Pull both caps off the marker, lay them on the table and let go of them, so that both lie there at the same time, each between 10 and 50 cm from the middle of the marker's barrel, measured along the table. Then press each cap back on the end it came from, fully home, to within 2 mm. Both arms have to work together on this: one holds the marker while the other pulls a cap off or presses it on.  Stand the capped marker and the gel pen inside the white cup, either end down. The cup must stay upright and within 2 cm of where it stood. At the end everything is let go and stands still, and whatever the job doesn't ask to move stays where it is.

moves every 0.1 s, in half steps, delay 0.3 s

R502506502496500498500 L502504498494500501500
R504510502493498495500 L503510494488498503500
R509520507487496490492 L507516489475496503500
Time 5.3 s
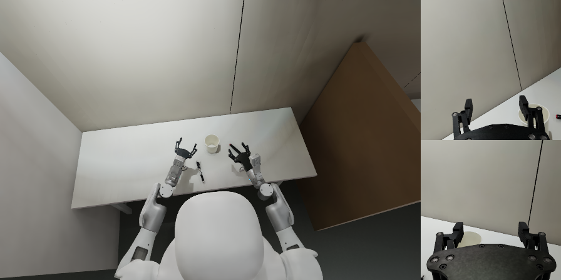C561 R530751379453502588412504453071e590751247 L472741381533494594593521469071e424749243

R513528510481496488492 L508526485465494504500
R518536514476494483491 L513528479457494507500
R518540516472492480495 L515532478449492508500
R522542521470494478494 L517526478447492506500
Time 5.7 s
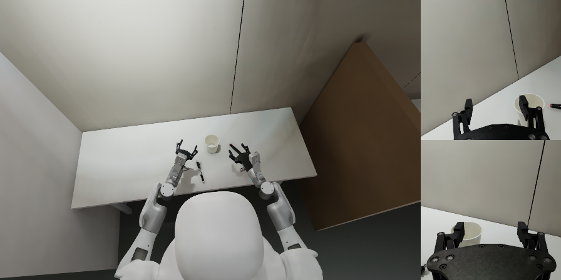C561 R530756380452511587413504452066e592750248 L473745379531508595593518468071e425749243

R522546519468494478495 L517524480449492506500
R520546519468492478493 L517526480449492508500
R522546521470492478495 L519526480447492508500
R522544521470492478493 L518530482445490505500
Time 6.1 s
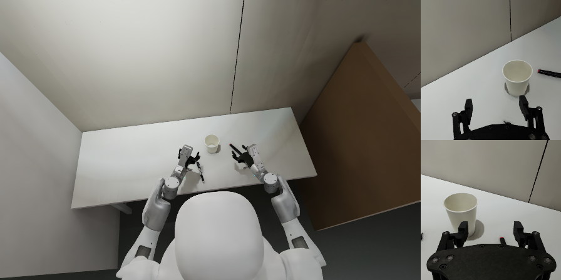C561 R534766382452537580416505447058e596747256 L475755374524546586594511468071e428749249

R522546521468492478495 L503552474432488516500e422398642
R524544521468492478494 L501572460421484519490e453400639
R523544523471494476500 L498584449415480522490e424344662
R523544523471494476494 L498600435423468521480e426342644
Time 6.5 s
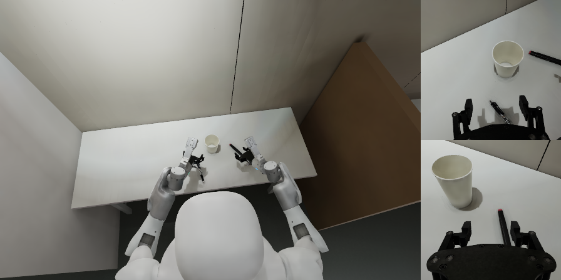C561 R538777385455561565420504441050e598742269 L480758372521566572595502470071e430745262

R522544521468492478500 L485616426433452522485e438348625
R518538520472494480500 L472638416453434521479e461384590
R516530520478496483500 L466642417477422519487e489422561
R508520513485496490500 L481622427496432516492e513454544
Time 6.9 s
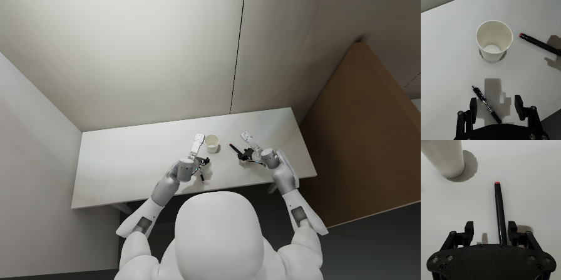C561 R543788388464581546424502435044e596735284 L489766368519582554597494476054e424733277

R507512511491498493500 L503598440507446509500e533468540
R503504506 L513560463509470505500
L508534483505484505500
L503516494502492502500e513490512
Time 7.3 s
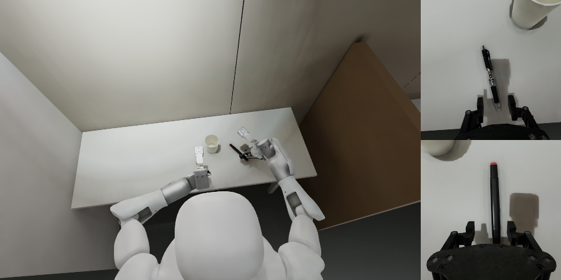C561 R546794390471590532426500433042e592727295 L487788355492589546598499520037e422720288

L500504498
hold
hold
hold
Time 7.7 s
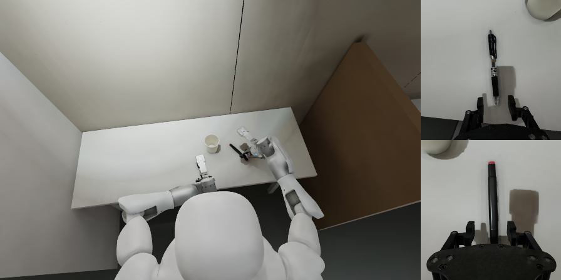C561 R546794391472591531426500433042e591726296 L488794351484587547595500531037e426718292

R493512509 L500514504
R487524521 L499526510500498500500
R478538532500496500500 L496544514
R475546539 L498556514500496500500e523502507
R482544528498498500484 L497552506500498500483e521498509
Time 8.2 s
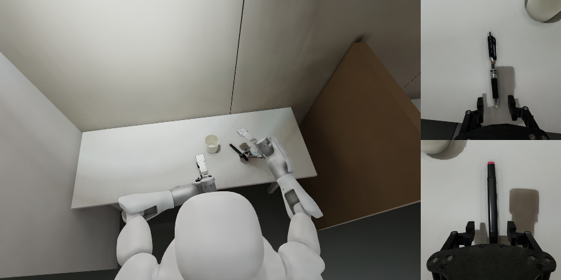C561 R545796392472591531426500433042e589726297 L488796352484587547595500531037e427718292

R490538515498500500485 L497536506502500502483
R499526506500500500487 L498522504500500502488
R500516502500500500495 L500516498
R504506502500500500473 L502508498500500500480
